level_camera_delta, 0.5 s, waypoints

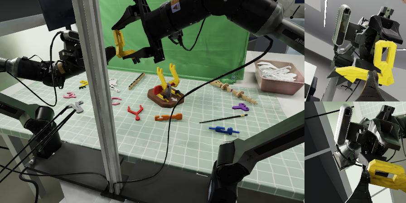R -65 124 455, -84 45 30, 34 87 -36, 64. L -117 149 478, 83 -47 -30, -51 -42 -75, 38. Camera 531, 0 54 84, 100 0 0

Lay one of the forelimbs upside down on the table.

R500500500500500500459 L498499499501501499501
